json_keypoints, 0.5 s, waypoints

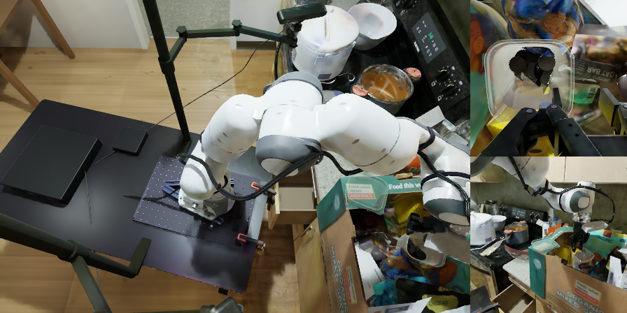R 647 -35 680, -1 -1 -100, -98 19 1, 44. Camera 161 -354 1513, -12 47 -88, 97 24 0
{"arm": {"points": [648.0, -34.1, 800.1, 678.2, -41.4, 679.8, 615.2, -29.1, 680.3]}}

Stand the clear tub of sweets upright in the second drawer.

{"arm": {"points": [650.4, -33.5, 749.0, 682.3, -39.7, 629.1, 619.5, -27.3, 628.9]}}
